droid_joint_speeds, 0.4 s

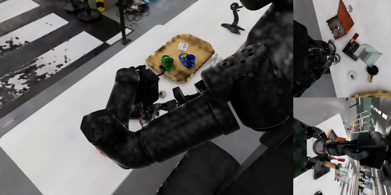R joints -5 -22 63 -95 -16 7 -18, 323 133 105, 67 63 -39, 69 -72 0, 56. L joints -54 44 -77 -103 137 46 75, 323 131 136, 0 -2 -100, -26 -97 2, 7. Camera 5 535 918, 38 -48 -79, -78 -62 0

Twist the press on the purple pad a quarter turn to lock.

[0.00, 0.00, 0.00, 0.00, 0.00, 0.00, 0.00, 0.84, 0.00, 0.01, 0.00, -0.02, 0.01, 0.00, 0.01, 0.78]
